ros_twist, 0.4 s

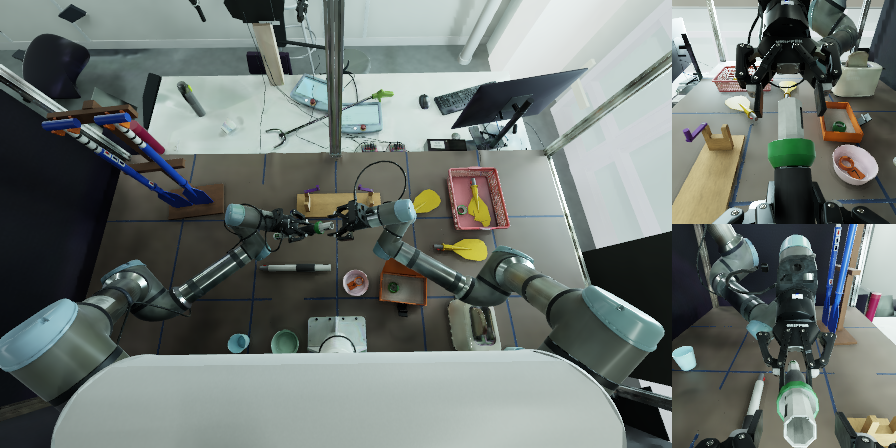R 469 21 302, 0 86 -51, 100 0 -1, 70. L 470 101 257, -2 -82 -57, -100 2 0, 37. Camera 152 -4 1276, 32 0 -95, -2 -100 -1

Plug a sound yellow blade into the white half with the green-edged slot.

right_twist: {linear: {x: -0.010, y: -0.289, z: -0.010}, angular: {x: -0.53, y: 0.00, z: 0.00}}
right_gripper: {position: 0.070}
left_twist: {linear: {x: -0.001, y: -0.016, z: -0.024}, angular: {x: 0.38, y: 0.00, z: -0.02}}
left_gripper: {position: 0.000}
